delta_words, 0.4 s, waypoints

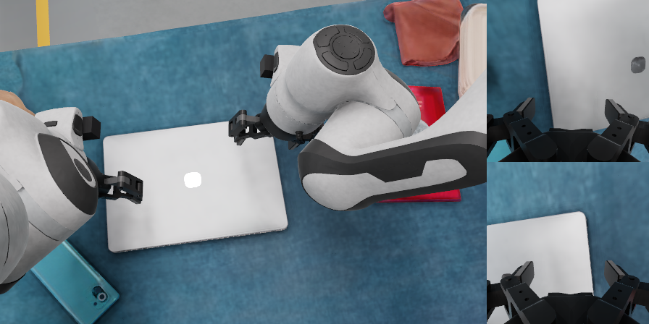R 38 841 357, -24 97 6, 97 24 1, 85. L -216 845 254, 24 97 3, 97 -24 3, 85. Camera 905, 0 94 35, 100 0 0

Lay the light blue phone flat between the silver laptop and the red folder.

R right 143 up 32 near 6 tipnear 7 cw 9 tipright 6 open 1 L left 31 up 30 near 46 tipnear 8 ccw 23 tipleft 5
